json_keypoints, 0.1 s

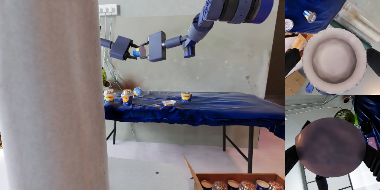R 523 -29 303, 45 88 -17, -25 -6 -97, 71. L 539 6 297, 5 -96 -28, 64 -19 75, 80. Camera -411 -202 217, 97 18 -18, 18 -98 0
{"right": {"points": [469.0, -134.1, 322.4, 534.4, -26.3, 346.8, 511.9, -31.4, 258.3]}, "left": {"points": [532.4, 120.6, 331.6, 570.6, -3.6, 335.0, 507.0, 15.1, 260.0]}}

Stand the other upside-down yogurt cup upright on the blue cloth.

{"right": {"points": [469.0, -134.1, 322.4, 533.9, -26.4, 344.7, 512.4, -31.3, 260.3]}, "left": {"points": [532.8, 121.2, 332.0, 572.1, -3.1, 335.9, 507.2, 15.9, 259.5]}}
